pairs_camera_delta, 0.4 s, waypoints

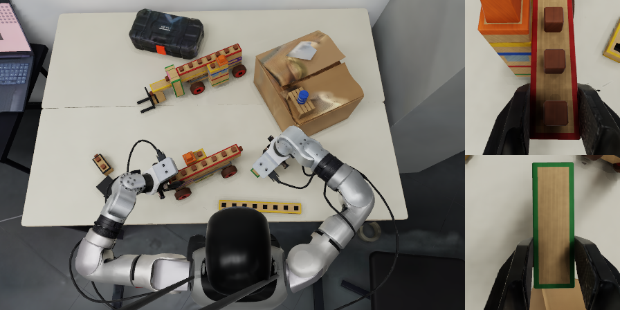R 109 12 967, -21 29 93, -70 -71 6, 31. L -156 65 956, 65 -7 76, 44 85 -30, 31. Camera 1034, -1 -32 -95

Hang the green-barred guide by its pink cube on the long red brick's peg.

R: position x=+12 y=-22 z=-2 rotation rx=+16.0 ry=+2.7 rz=-12.4 grip=-31 | L: position x=+0 y=+0 z=+0 rotation rx=+0.2 ry=+0.0 rz=+0.3 grip=-31
